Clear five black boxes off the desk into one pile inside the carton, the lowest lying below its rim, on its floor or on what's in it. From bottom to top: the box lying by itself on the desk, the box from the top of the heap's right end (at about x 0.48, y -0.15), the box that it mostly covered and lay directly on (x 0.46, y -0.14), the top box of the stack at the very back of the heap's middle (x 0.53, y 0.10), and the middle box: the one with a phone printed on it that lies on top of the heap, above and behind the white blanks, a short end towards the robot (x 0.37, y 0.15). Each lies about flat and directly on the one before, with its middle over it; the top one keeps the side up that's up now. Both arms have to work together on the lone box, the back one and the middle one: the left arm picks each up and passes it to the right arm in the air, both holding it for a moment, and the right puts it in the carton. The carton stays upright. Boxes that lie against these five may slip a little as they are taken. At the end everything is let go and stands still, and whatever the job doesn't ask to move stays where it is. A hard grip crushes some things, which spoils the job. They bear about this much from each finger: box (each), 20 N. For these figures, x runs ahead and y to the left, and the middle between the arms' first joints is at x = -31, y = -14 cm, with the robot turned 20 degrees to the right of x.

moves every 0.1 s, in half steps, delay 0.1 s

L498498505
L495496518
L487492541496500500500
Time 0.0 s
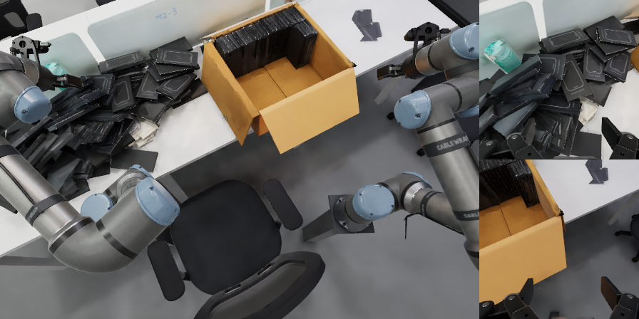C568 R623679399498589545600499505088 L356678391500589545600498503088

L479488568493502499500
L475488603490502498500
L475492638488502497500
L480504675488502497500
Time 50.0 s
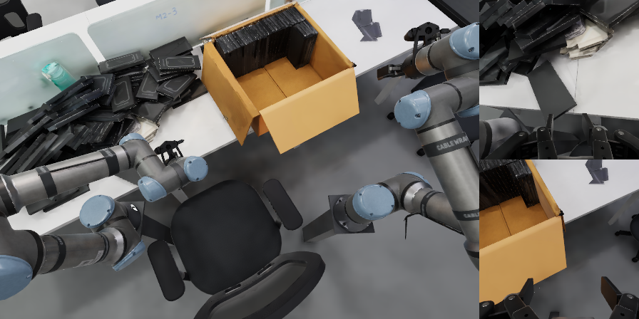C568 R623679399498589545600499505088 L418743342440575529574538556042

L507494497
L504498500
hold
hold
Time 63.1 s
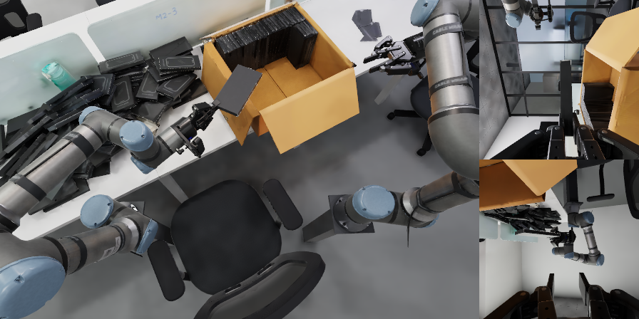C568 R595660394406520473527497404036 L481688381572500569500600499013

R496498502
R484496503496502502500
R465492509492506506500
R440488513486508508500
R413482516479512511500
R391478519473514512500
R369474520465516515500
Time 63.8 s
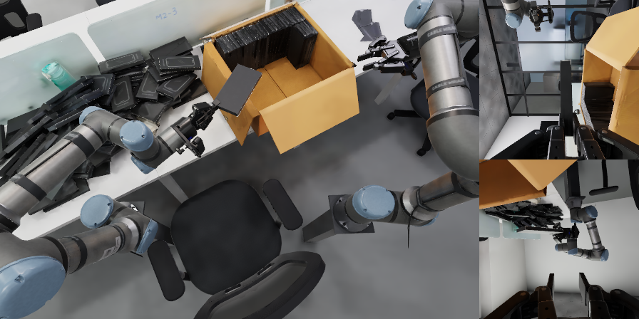C568 R587658396404515476523492403036 L480688381572500569500600500013

R352472521457518517500
R339474520451520517500
R329476518444522518500
R323480514438522518500
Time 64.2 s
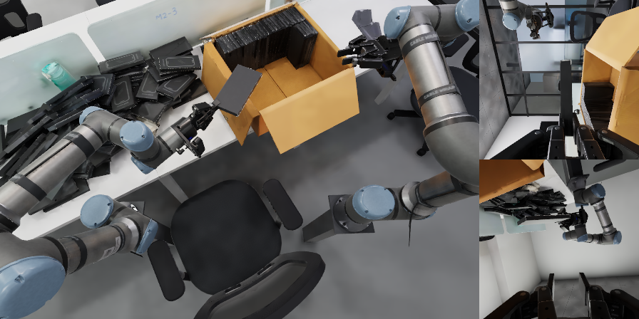C568 R569655399402505482517476404036 L480688381572500569500600500013

R320488509434524518500
R322496501429524518500
R327506495425526518500
R336518489421526515500
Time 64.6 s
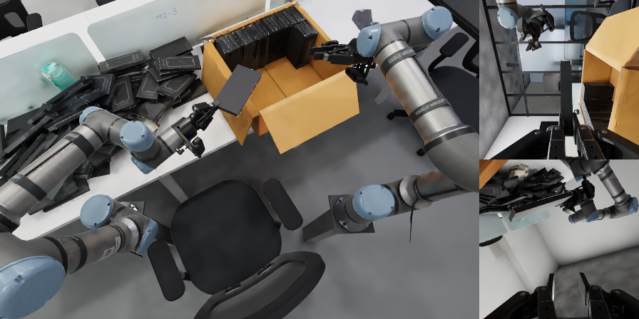C568 R547654400401493492510451413036 L480689381572500569500600499013

R345530485419526514500
R358544479420526511500
R371556474420526511500
R386568469421526508500
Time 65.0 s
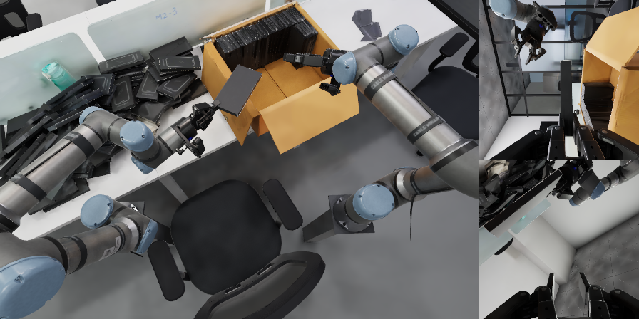C568 R528657398401487506505426433036 L480689381572500569500600499013

R402576464424526507500
R418584462428526505500
R433590462432526504500
R448594461436524504500
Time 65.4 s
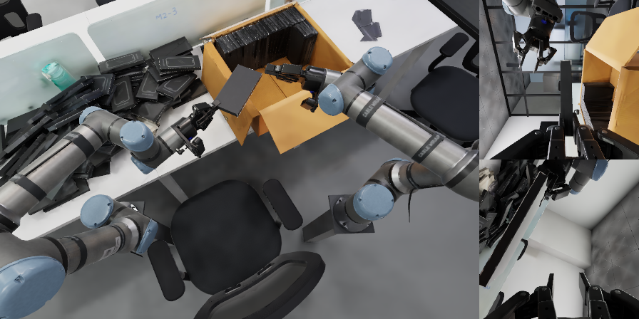C568 R516666394403488521502409460036 L480688381572500569500600499013

R462594462443524503500
R473592464447524503500
R484588468452522501500
R492582471459520501500
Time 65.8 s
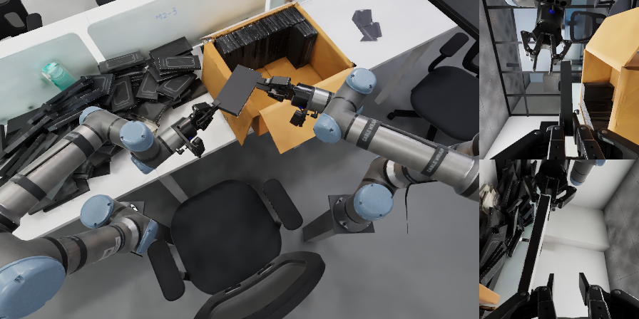C568 R511677390406494533500402483036 L480688381572500569500600499013

R498572475465518500500
R501562478472516501500
R504550483478512501500
R503536488485510500500
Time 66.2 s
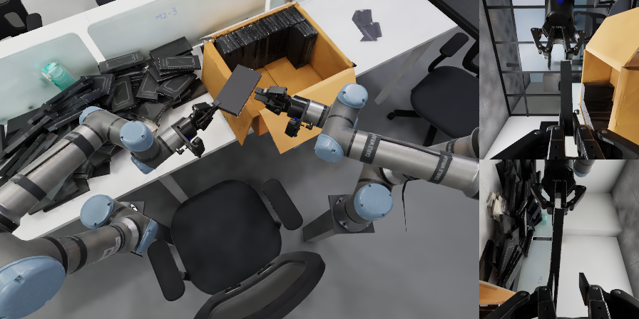C568 R511686387409499540500400497036 L480688381572500569500600499013

R503522492491506500500
R502514495496504500500
R501508497
R502504499
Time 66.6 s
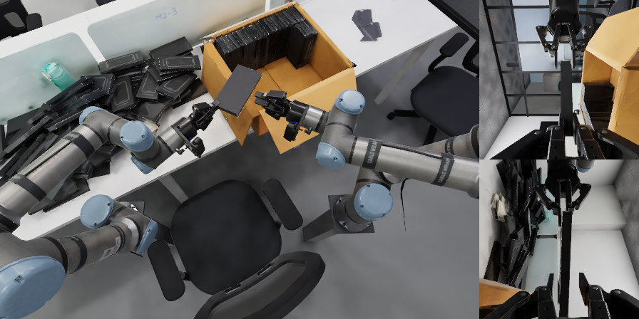C568 R511688386410500543500400500036 L480688381572500569500600500013

hold
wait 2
R479498511499500503500
R442498532496502506500
R421500543495502509500
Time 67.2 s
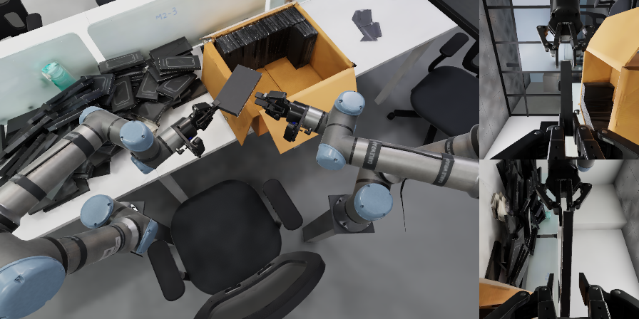C568 R510689387410500543500400501036 L480688381572500569500600500013

R429500537494502507500
R449500529496502506500
R470500517
R484500509
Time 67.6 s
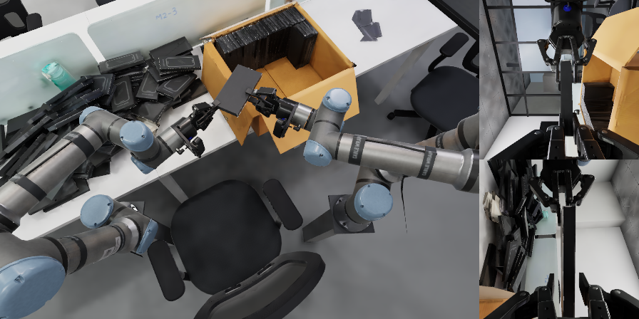C568 R502689391410498544503400503036 L480688381572500569500600500013

R492498506
R495498504
hold
hold
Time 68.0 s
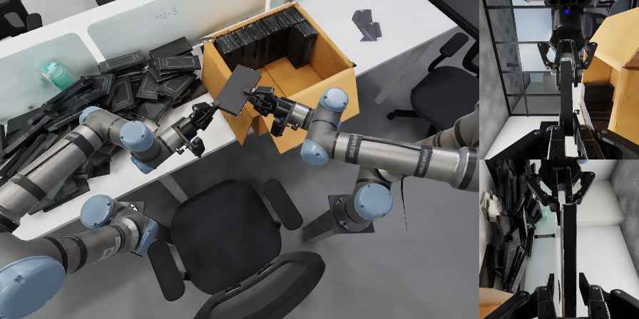C568 R501689391410498544504400503036 L480688381572500569500600500013

hold
R502500499500500500477
R502500499500500500477
R501500497500500500477
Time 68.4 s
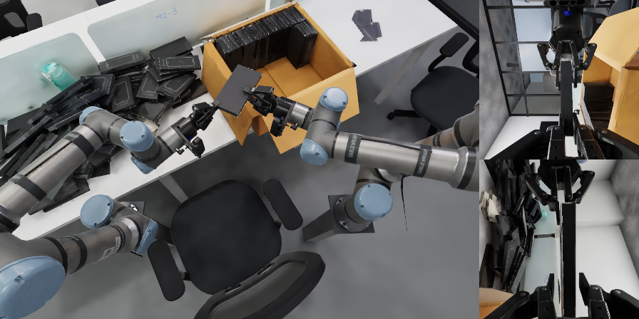C568 R501689392410498544504400503036 L480688381572500569500600500013

hold
R501500497500500500493
hold
hold
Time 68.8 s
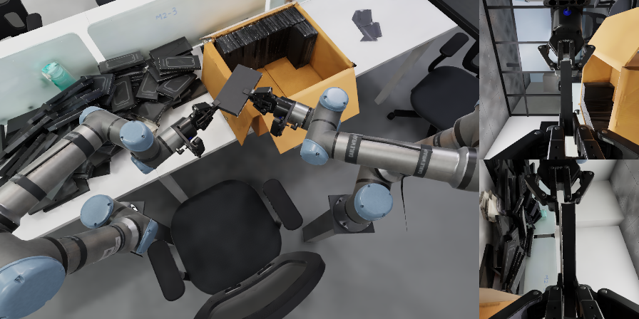C568 R501688391410498544504400503014 L480688381572500569500600500013

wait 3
L500500500500500500540
L500500500500500500540
L500500500500500500540
L500500500500500500540
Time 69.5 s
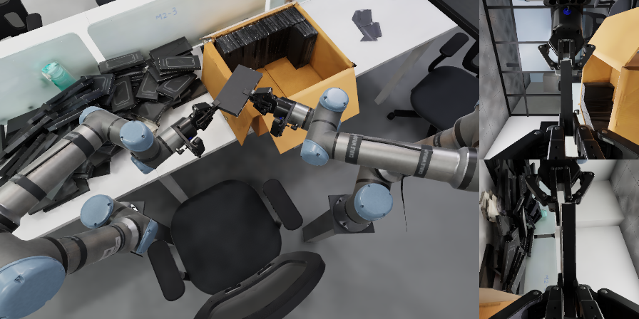C568 R501689391410498544504400503014 L480688381572500569500600500023

L500500500500500500540
L500500500500500500524
L471476473500488500509
L440452448500478500509
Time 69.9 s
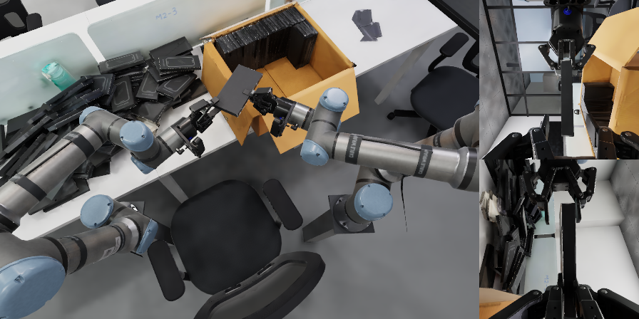C568 R501689391410498544504400503014 L480688381572500570500600499058

L417434451499472503500
L403426464495468504500
L387418497492468506490
L376410526488466507490
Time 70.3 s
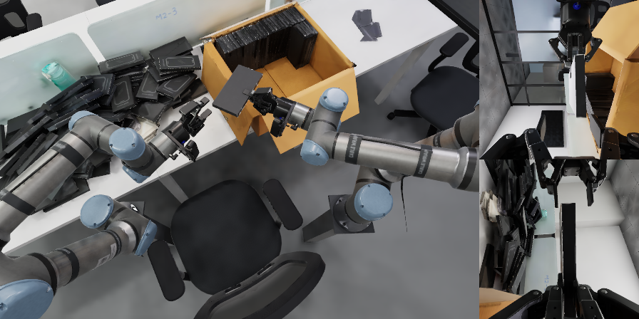C568 R501689391410498544504400503014 L470680376563502578499600498062

L364404548484466509485
L357402562482466510485
L390424548486474508483
L389422551486474508488
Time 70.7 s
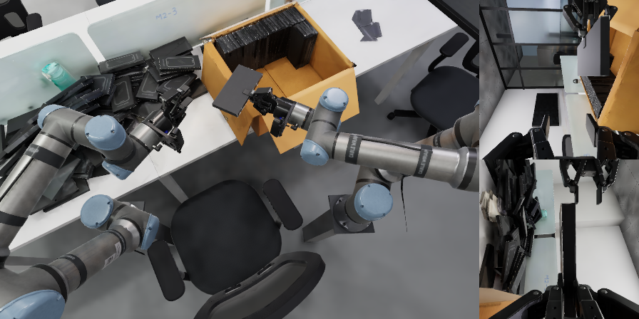C568 R501689391410498544504400503014 L454669382551509585496600492050

L385420552486474508491
L373412560484470509487
L363404566482468510491
L393426551486476508494
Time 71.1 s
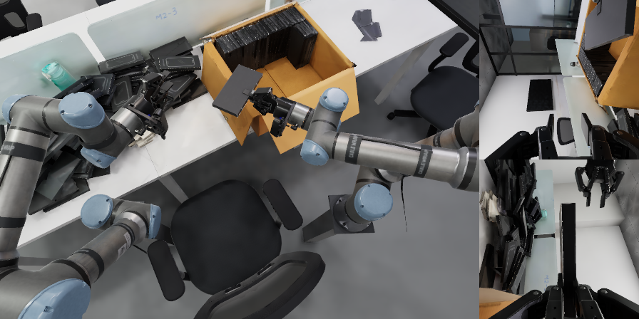C568 R501689391410498544504400503014 L440659389541516590494599485040

L426450535489482505494
L458472518495490502500
L478486510
L489494505
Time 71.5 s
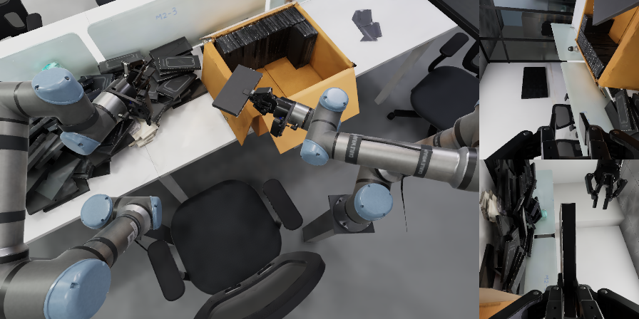C568 R501689391410498544504400503014 L432653393534521592493598481034

L495498504
hold
hold
hold
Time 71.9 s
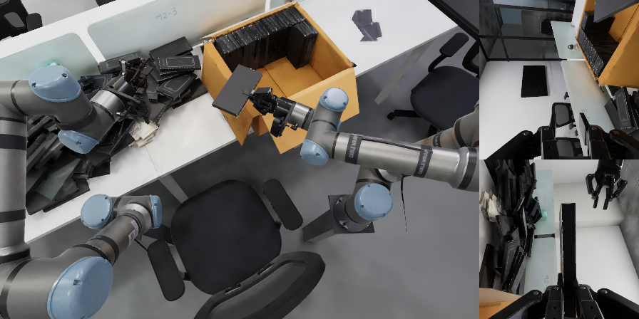C568 R501689391410498544504400503014 L431653394533521592493598480034

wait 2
R504502518498504496500
R511510565494514487500
R526524635488528477500
R553540711479546466500
R591558774470562456500
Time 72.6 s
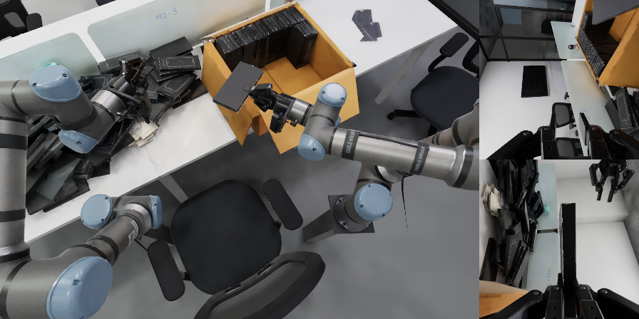C568 R503690401414504550498400506014 L431653394534521592493598481034

R585550729473552464500
R621560753470558461500
R597546682476542471500
R633558704471550469500
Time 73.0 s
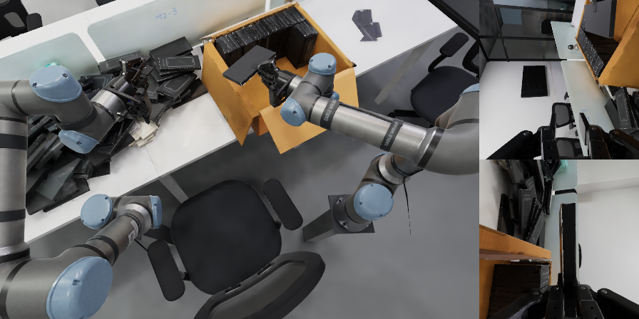C568 R514696431430524567485403519014 L431653394534521592493598481034

R660564707469552468500
R635554664475542474500
R641554652474542476500
R618544615481532482500
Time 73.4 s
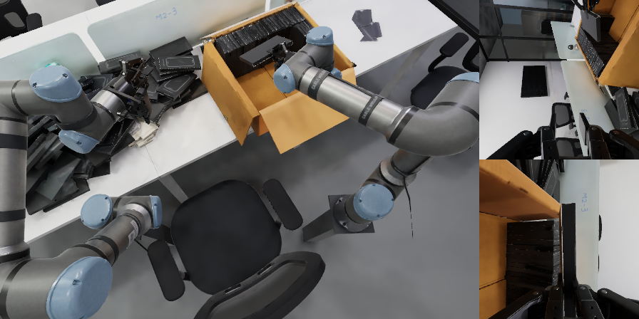C568 R530703454448540576479408534014 L431653394534521592493598480034

R585532579485524487500
R557522550491514493500
R531512526494508496500
R515508513
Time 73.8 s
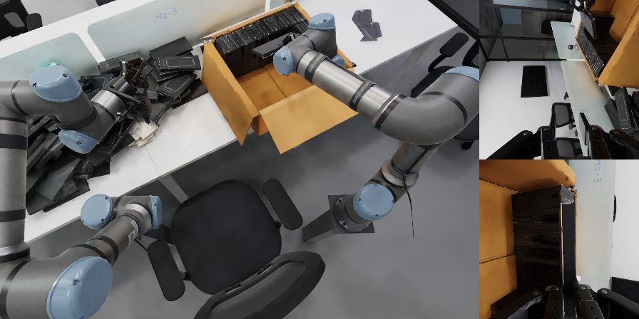C568 R540706463457546578478411541014 L431653394534521592493598480034

R507506506
R503504503
R503504501
hold
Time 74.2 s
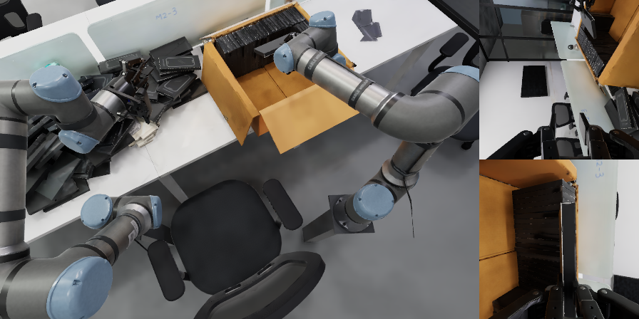C568 R541706463458547578478412542014 L431653394534521592493598480034

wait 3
R493518509497500497500
R481568537487500490500
R468638571473500483500
R461712600459498476500
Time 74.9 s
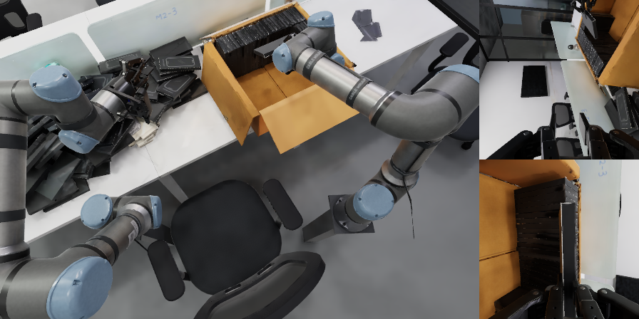C568 R540711466459551576476414544013 L431653394534521592493598480034

R468688586463498481500
R475724587458500479500
R485730576458500479500
R491708560463500481500
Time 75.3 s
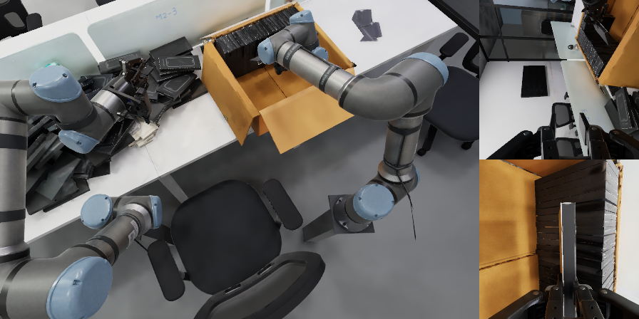C568 R536737477464566566468425558013 L431653394534521592493598481034

R496654541473500488500
R500598524483500492500
R499552513491500495500
R501524506
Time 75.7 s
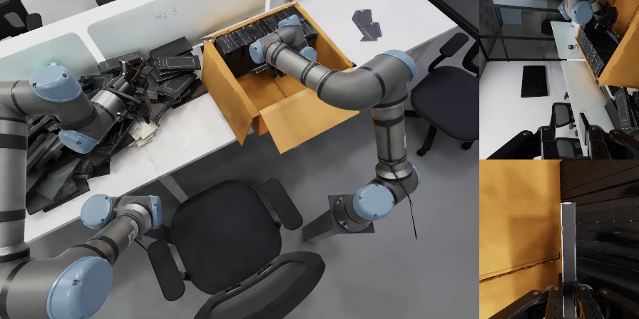C568 R535755482468575558465434566013 L431653394534521592493598481034

R500510504
R501504502
hold
hold
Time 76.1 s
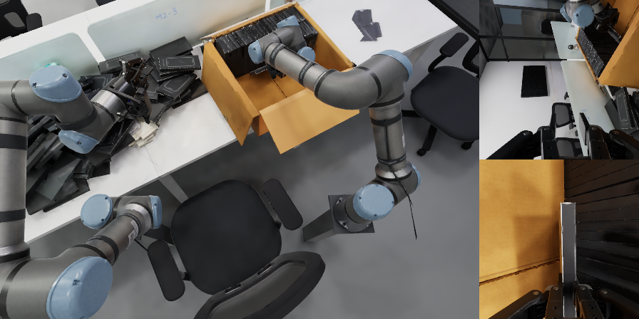C568 R535756482468576557464434566013 L431653394534521592493598481034

hold
R497508503
R496516506
R493526509
R492532512
R494526511
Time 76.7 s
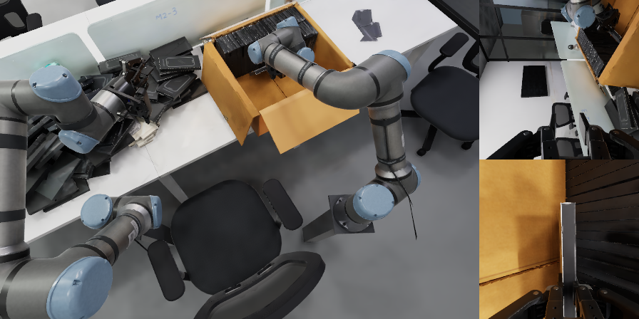C568 R535758483469576557464435566013 L431653394534521592493598481034

R495518509
R498510505501500502529
R499504503501500502529
R498502501500500500529
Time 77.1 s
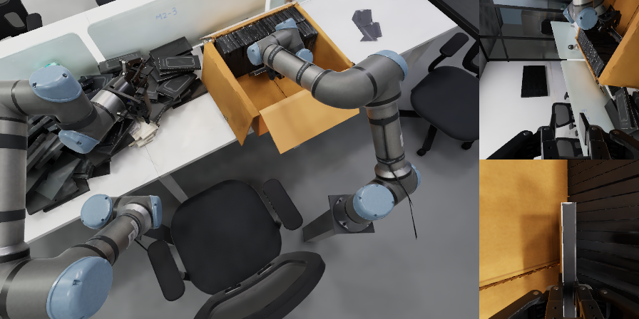C568 R534760484468575558464434566014 L431653394534521592493598481034

R499502498500500500528
R504508489500500500513
R509514481
R509512481
